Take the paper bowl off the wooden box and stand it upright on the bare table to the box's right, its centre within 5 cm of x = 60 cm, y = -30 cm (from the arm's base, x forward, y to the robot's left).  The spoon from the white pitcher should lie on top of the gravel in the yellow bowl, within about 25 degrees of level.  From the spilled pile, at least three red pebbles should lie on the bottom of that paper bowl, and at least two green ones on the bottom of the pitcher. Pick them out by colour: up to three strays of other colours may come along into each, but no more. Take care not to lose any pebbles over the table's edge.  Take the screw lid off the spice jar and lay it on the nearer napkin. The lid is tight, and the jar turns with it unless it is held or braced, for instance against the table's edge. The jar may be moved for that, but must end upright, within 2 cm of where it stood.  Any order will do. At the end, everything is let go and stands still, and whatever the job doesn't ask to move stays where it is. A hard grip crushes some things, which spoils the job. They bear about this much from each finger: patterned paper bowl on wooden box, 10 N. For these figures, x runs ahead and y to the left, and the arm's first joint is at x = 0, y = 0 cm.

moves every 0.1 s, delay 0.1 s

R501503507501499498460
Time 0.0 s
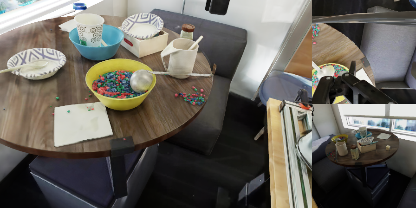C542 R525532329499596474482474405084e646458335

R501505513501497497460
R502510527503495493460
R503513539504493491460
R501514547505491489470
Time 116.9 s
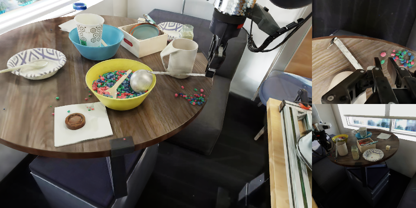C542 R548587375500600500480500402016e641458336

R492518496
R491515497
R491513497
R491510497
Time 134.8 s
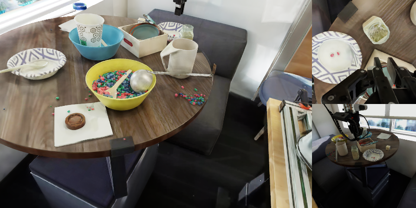C542 R527565430499600497453497412015e613462355

R504500456502509499500
R503501457503509499500
R502501458503509499500
R501501459504509500500
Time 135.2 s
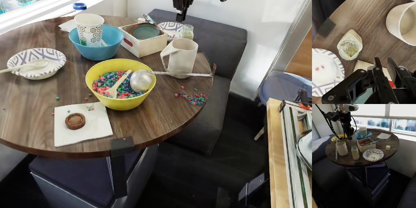C542 R527565416501600496446497416015e618460350

R500502459504509500500
R500502459504509501500
R500502460504508501500
R499502460504508501500
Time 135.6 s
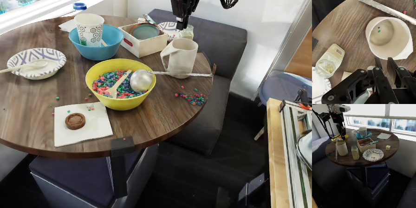C542 R526565400501600496438497421015e624458346

R499502461504509501500
R498503461504509501500
R498505461504509501500
R498511463504510501500
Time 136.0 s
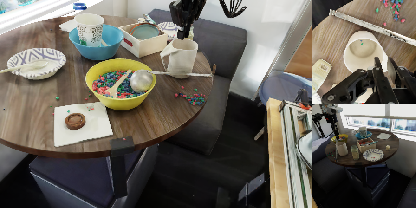C542 R526566386501600496432498427015e628458342

R497515464504510501500
R497523469504510501500
R497529472504510501500
R497535477503510501500
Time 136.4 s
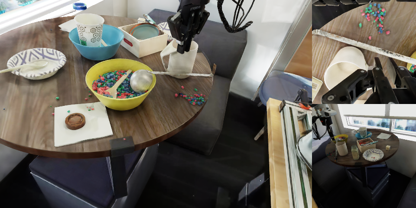C542 R526572374502600497425499434015e630458340

R496539481503510501500
R494541486502509501500
R493540490502508501500
R492536493502506501500
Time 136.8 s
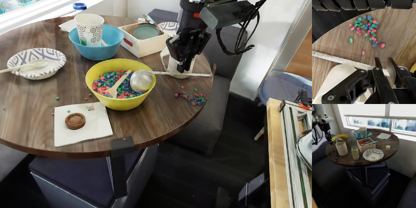C542 R527582367501600498419500441015e627458340

R491531495502505501500
R491526497502504501500
R491521498502503501500
R492518500
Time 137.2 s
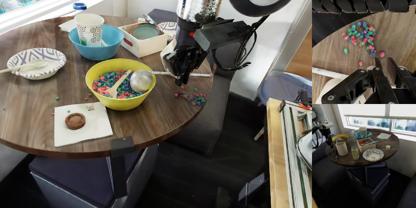C542 R527589365501600498417500444015e623458341

R492516500
R492513501
R492513501502501500500
R492513501
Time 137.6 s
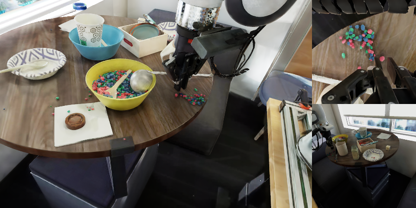C542 R527592365501600498416500445015e621459341

R492514502
R492512502
R492509502
R492507503
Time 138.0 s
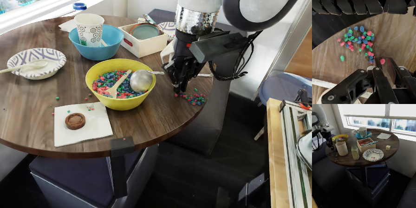C542 R527594364501600498416500446015e619459342

R492505503
R492505503
R492505503
R493505502
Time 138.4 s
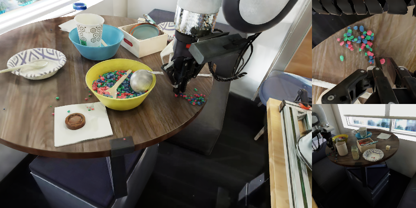C542 R526595365501600499416500446015e619459342

R495504502
R496502502
R496500502
R497498502
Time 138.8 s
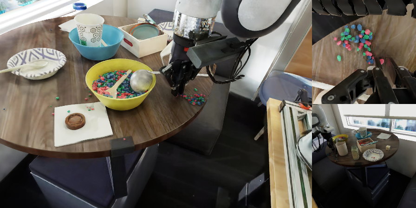C542 R525596365501600500416501446015e617459342

R499498501
hold
hold
hold
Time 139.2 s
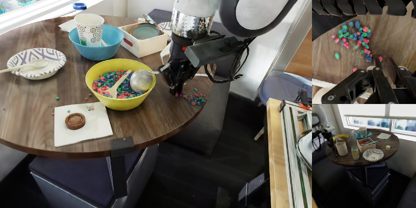C542 R524596365500600500416500446015e617459343

hold
hold
hold
hold
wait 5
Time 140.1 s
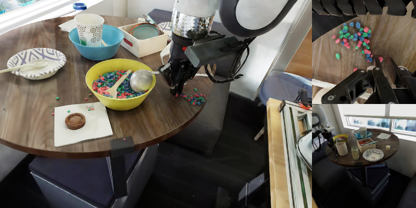C542 R525596365501600500416501446015e617459343

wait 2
R500502501
R500504501
R500506501
R500508500
R500509500
R499509500
R499508500
R498508501
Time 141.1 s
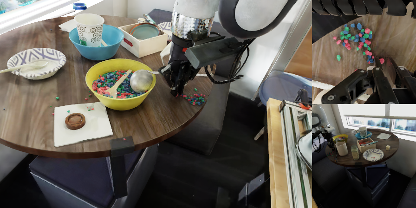C542 R525597365502600500416501446015e616460343

R498507501
R497506501
R497506501
R497505501
R497505501
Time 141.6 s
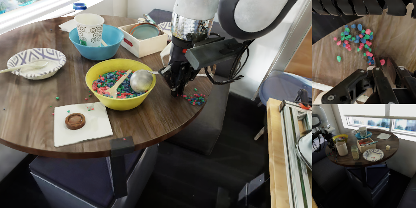C542 R525598365502600500416501446015e615460343

R498504501
R499503500
hold
hold
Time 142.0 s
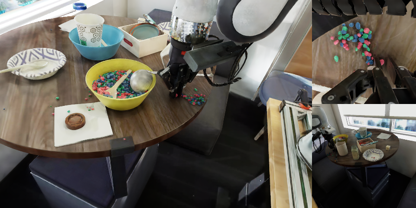C542 R525599365501600500416501446015e615460343

hold
hold
hold
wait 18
R500500500500500500485
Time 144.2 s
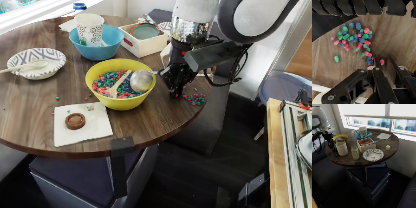C542 R525599365501600500416500446015e615460343

R500500500500500500485
R500500500500500500487
R500500500500500500494
R500500500500500500494
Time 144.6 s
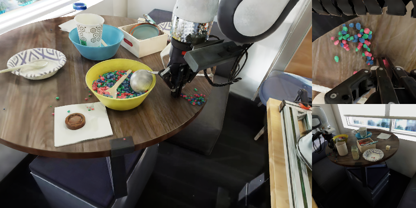C542 R525598365501600500416500446006e616460343

R500500500500500500494
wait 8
R500493503
R500486505500499500494
R500473512500496500494
R502463518500494500494
R502456524499492499494
R502453528499490499494
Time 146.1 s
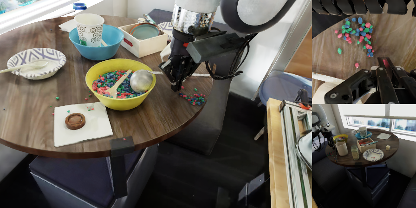C542 R524591368499600501417500444006e620459342

R502453530499489498494
R501455530498489498494
R500458531498488498494
R500460533498488498494
